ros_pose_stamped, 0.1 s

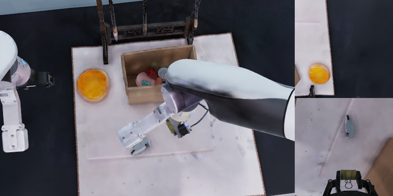R 424 -29 110, 3 4 -100, 90 44 5, 34. L 513 297 198, 22 0 -97, -5 100 -1, 44. Camera 170 48 999, 35 -1 -94, -4 -100 0
right_pose: {position: {x: 0.4239, y: -0.0288, z: 0.1096}, orientation: {x: 0.529, y: 0.848, z: 0.026, w: 0.003}}
right_gripper: {position: 0.0336}
left_pose: {position: {x: 0.5132, y: 0.2970, z: 0.1982}, orientation: {x: -0.027, y: 0.993, z: -0.001, w: 0.113}}
left_gripper: {position: 0.0439}

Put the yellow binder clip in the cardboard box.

right_pose: {position: {x: 0.4477, y: -0.0293, z: 0.1382}, orientation: {x: 0.456, y: 0.889, z: 0.038, w: 0.013}}
right_gripper: {position: 0.0000}
left_pose: {position: {x: 0.5132, y: 0.2972, z: 0.1981}, orientation: {x: -0.027, y: 0.993, z: -0.001, w: 0.113}}
left_gripper: {position: 0.0437}
